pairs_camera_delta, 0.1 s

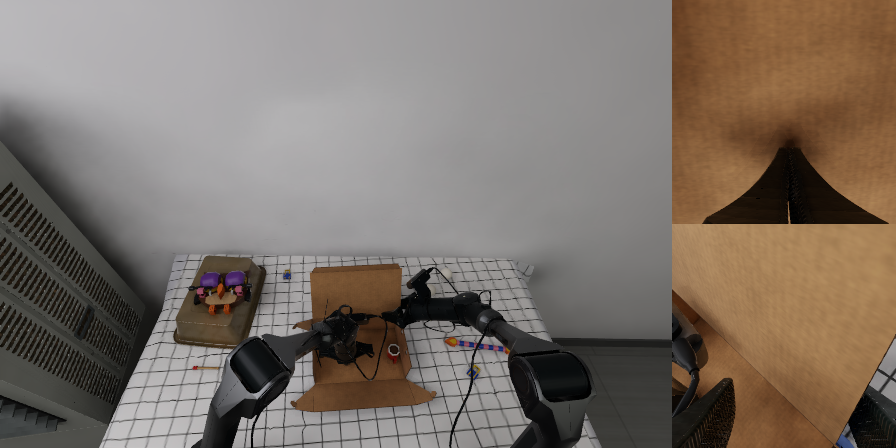R 162 245 893, -68 21 71, 64 -30 71, 60. L 33 390 899, 8 67 74, 100 -9 -3, 0. Camera 936, 0 -69 -73

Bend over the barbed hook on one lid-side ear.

R: position x=+1 y=-14 z=+13 rotation rx=-3.6 ry=-0.2 rz=+3.0 grip=-1 | L: position x=-5 y=+19 z=+13 rotation rx=-1.0 ry=-1.0 rz=+0.5
